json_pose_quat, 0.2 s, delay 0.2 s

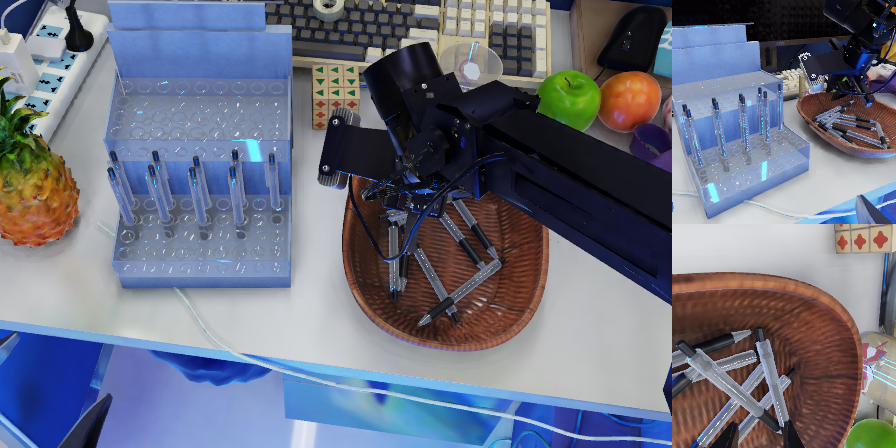R 471 -130 98, 53 -5 -85, 82 -22 53, 21. L 216 185 185, 83 -55 -2, -55 -83 -1, 88. Camera -3 -1 724, 55 -5 -83, -4 -100 4
{"right": {"position": [0.471, -0.130, 0.098], "rotation": [0.192, 0.754, 0.596, 0.199], "gripper": 0.021}, "left": {"position": [0.216, 0.185, 0.185], "rotation": [0.201, 0.682, -0.208, 0.671], "gripper": 0.088}}

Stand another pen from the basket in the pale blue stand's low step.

{"right": {"position": [0.475, -0.148, 0.091], "rotation": [0.170, 0.674, 0.713, 0.096]}, "left": {"position": [0.216, 0.185, 0.186]}}
